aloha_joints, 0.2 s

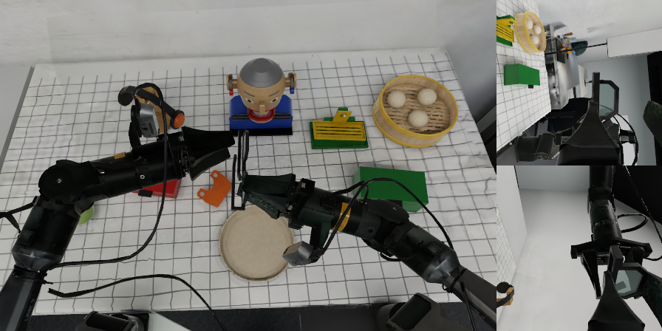R joints 37 67 -43 -54 -50 -42, 190 10 396, 25 94 22, -10 -20 97, 31. L joints -15 68 -68 -78 57 2, 252 46 420, 32 -94 -15, -14 -20 97, 50. Camera 4 3 857, 44 1 -90, -3 -100 -3
[-0.254, 1.179, -1.184, -1.368, 0.990, 0.034, 0.50, 0.642, 1.163, -0.751, -0.947, -0.866, -0.726, 0.31]

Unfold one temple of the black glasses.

[-0.202, 1.165, -1.170, -1.372, 1.052, 0.032, 0.51, 0.642, 1.163, -0.752, -0.947, -0.866, -0.724, 0.22]
